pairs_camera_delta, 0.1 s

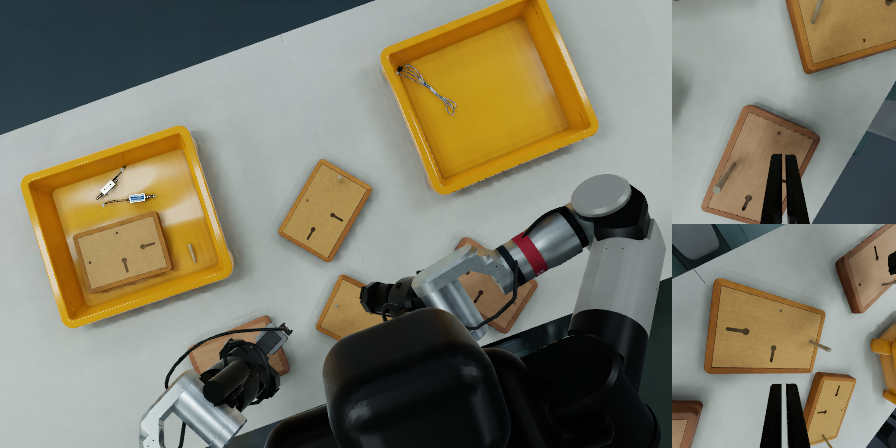R 82 144 1201, -34 10 93, -91 -27 -31, 0. L -141 252 1219, 25 -11 96, 75 65 -12, 0. Camera 1294, -1 -5 -100

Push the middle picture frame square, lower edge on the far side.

R: position x=+53 y=-22 z=+19 rotation rx=+10.9 ry=+1.2 rz=-15.0 | L: position x=+62 y=-15 z=-4 rotation rx=-0.2 ry=+2.0 rz=+10.4
